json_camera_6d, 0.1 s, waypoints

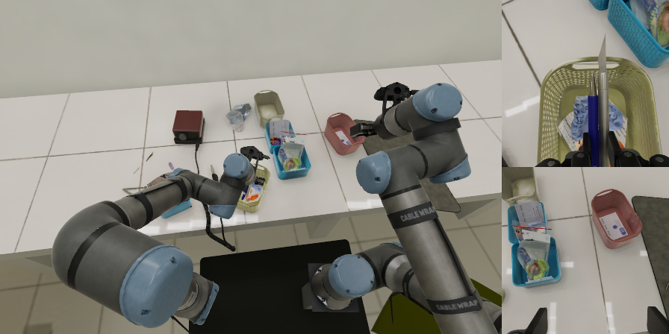R 364 -97 822, -1 10 100, 100 1 1, 88. L -3 52 1067, 13 19 97, 94 30 -18, 19. Camera 1040, 1 -54 -84
{"right": {"position": [0.364, -0.097, 0.822], "rotation": [0.010, -0.995, 0.099, 1.000, 0.011, 0.007], "gripper": 0.088}, "left": {"position": [-0.003, 0.052, 1.067], "rotation": [0.329, -0.935, 0.136, 0.936, 0.302, -0.182], "gripper": 0.019}}

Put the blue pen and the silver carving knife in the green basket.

{"right": {"position": [0.364, -0.097, 0.821], "rotation": [0.010, -0.995, 0.099, 1.000, 0.011, 0.007], "gripper": 0.088}, "left": {"position": [-0.004, 0.087, 1.108], "rotation": [0.319, -0.946, 0.066, 0.936, 0.303, -0.181], "gripper": 0.000}}
